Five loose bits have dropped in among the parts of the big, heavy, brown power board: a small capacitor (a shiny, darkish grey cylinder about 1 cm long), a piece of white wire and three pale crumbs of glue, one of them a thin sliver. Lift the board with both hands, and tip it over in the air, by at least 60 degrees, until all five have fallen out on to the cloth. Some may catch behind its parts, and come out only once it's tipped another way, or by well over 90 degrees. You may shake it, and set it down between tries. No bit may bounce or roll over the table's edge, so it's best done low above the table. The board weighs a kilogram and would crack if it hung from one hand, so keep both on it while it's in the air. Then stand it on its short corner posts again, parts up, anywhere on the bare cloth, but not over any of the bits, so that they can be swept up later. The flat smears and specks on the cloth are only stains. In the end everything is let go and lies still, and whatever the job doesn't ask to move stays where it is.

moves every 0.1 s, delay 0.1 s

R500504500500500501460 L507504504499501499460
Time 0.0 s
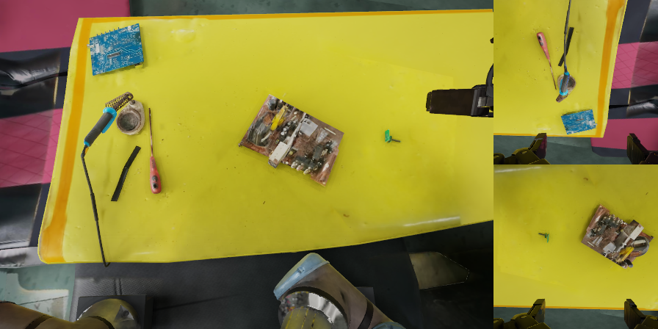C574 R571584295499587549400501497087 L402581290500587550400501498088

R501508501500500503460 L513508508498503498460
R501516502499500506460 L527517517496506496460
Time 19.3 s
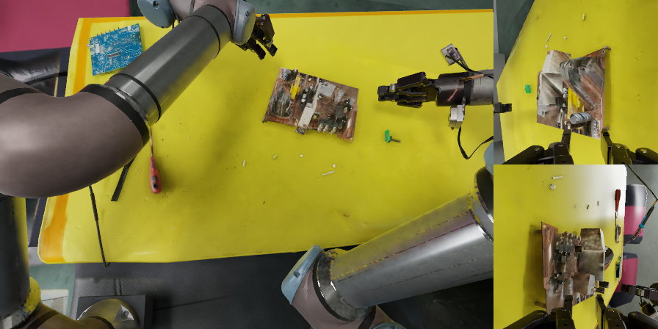C574 R587658340415549521451413503028 L517658368565570471435571528035

R503495501 L499496499
R503497501
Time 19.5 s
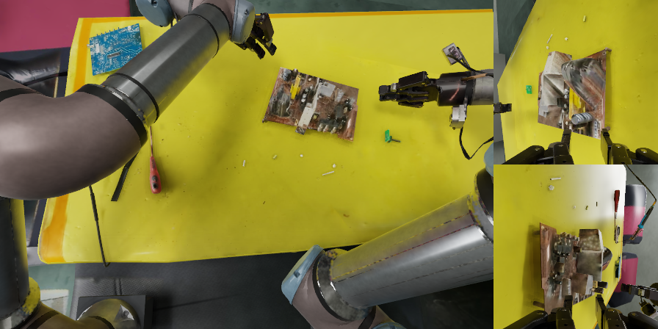C574 R587657339415549521451413503028 L517656367565570471435571528035

R503497501
R503497502
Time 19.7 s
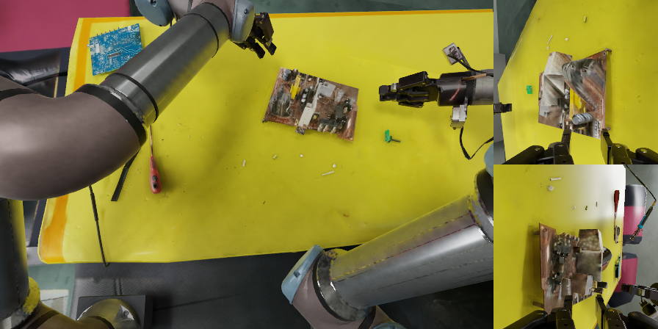C574 R587657339415549521451413503028 L517656367565570471435571528035

R503497502
R502498502
R502498502
R502498502
R502498502
R502498502
R502498501
R502498501
R502499500
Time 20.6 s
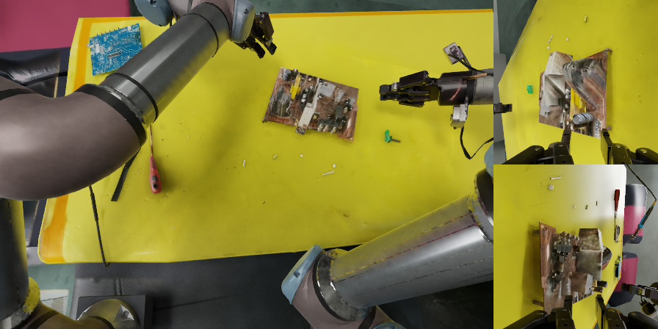C574 R587656340415549522451413503028 L517656367565570471436571528035

hold
hold
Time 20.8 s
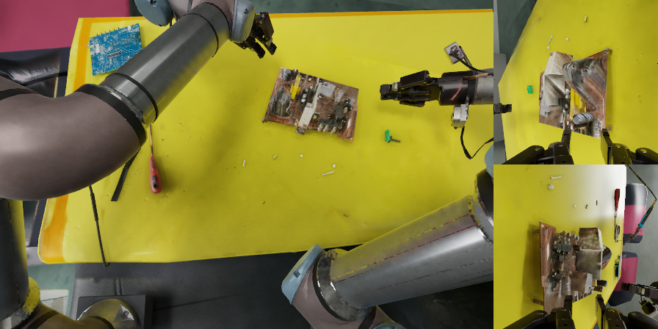C574 R587656340415549522451413503028 L517656367565570471436571527035

hold
hold
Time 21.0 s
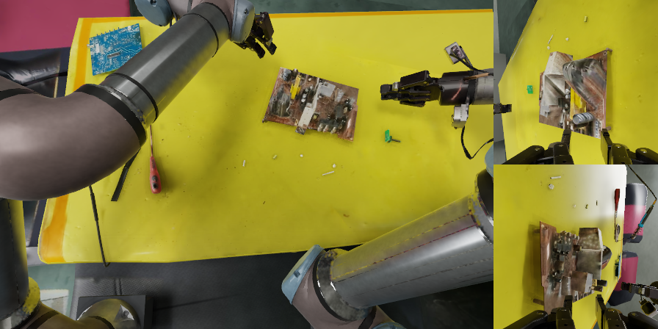C574 R588656340416549522451413503028 L517656367565570471436571527035

hold
hold
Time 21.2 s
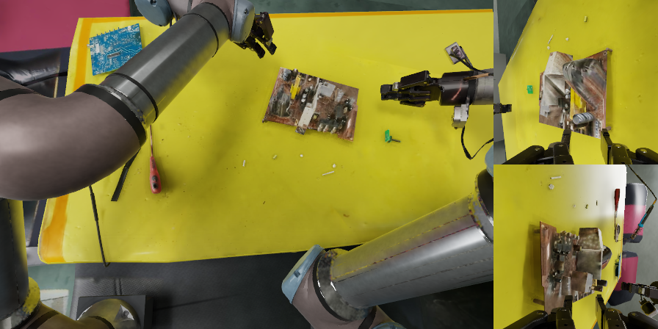C574 R588656340416549522451413503028 L517656367565570471436571527035

hold
hold
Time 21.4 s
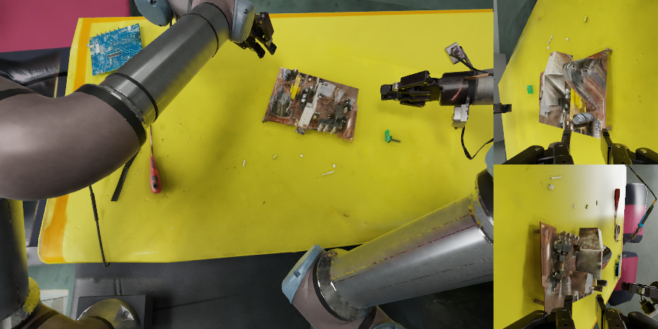C574 R588656339416549522451413503028 L517656367565570471436571527035

hold
hold
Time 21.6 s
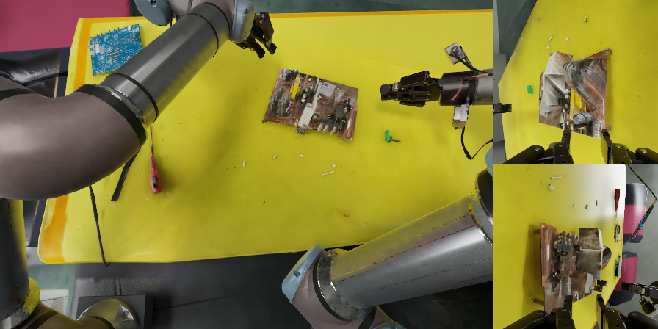C574 R588656339416549522451413503028 L517656367565570471436571527035

hold
hold
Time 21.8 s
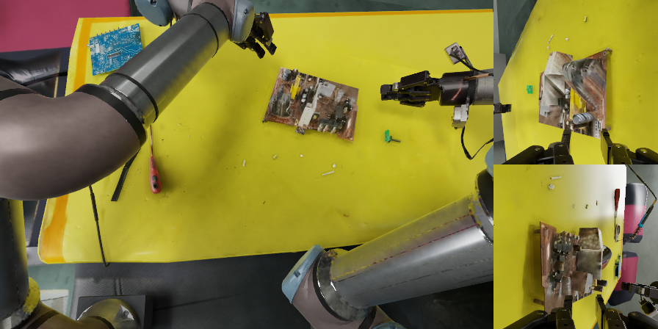C574 R588656339416549522451413503028 L517656367565570471436571527035

done
